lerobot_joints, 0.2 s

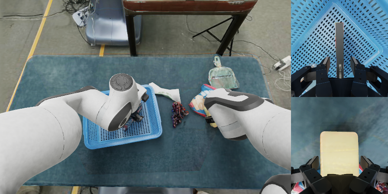R joints -10 20 1 -138 51 167 48, 514 -344 40, 26 15 -95, -49 87 0, 85. L joints 0 15 -21 -134 10 148 -39, 478 63 80, -1 0 -100, -57 -82 0, 42. Camera 234 -24 853, 41 3 -91, 4 -100 -1
{"right_j1.pos": -9.6, "right_j2.pos": 19.5, "right_j3.pos": 1.2, "right_j4.pos": -138.4, "right_j5.pos": 50.9, "right_j6.pos": 166.9, "right_j7.pos": 48.4, "right_grip.pos": 100, "left_j1.pos": -0.1, "left_j2.pos": 15.1, "left_j3.pos": -20.5, "left_j4.pos": -134.2, "left_j5.pos": 9.6, "left_j6.pos": 147.8, "left_j7.pos": -38.6, "left_grip.pos": 50}

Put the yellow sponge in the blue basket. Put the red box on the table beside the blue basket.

{"right_j1.pos": -9.7, "right_j2.pos": 20.1, "right_j3.pos": 1.4, "right_j4.pos": -137.9, "right_j5.pos": 51.0, "right_j6.pos": 167.1, "right_j7.pos": 48.3, "right_grip.pos": 100, "left_j1.pos": -0.1, "left_j2.pos": 15.8, "left_j3.pos": -20.4, "left_j4.pos": -133.4, "left_j5.pos": 9.6, "left_j6.pos": 147.6, "left_j7.pos": -38.6, "left_grip.pos": 49}
